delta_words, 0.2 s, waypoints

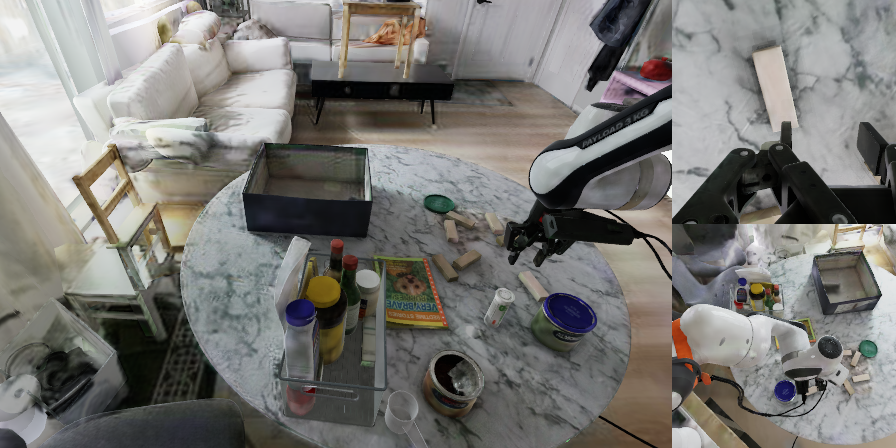R 437 530 555, -2 100 2, -100 -2 5, 53. Camera 597, 3 63 78, 100 -5 0

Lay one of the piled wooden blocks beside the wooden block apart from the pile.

R left 42 up 8 away 24 tipnear 1 cw 23 tipright 1 close 1
